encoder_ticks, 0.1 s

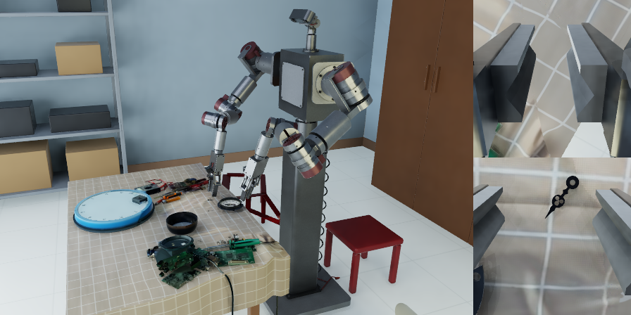R joints 137 -91 -124 -61 21 91 43, 360 -147 46, 17 1 -98, 6 -100 0, 49. L joints 33 64 0 -115 -41 72 -48, 302 153 147, 18 -28 -94, -87 -50 -1, 17. Camera 895 1676 916, -32 -88 -34, -94 34 0
3608,1017,636,1355,2285,3084,2538,49,2424,2774,2054,737,1584,2869,1499,17

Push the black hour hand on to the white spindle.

3611,1024,637,1358,2292,3080,2524,50,2424,2774,2054,737,1584,2869,1499,18
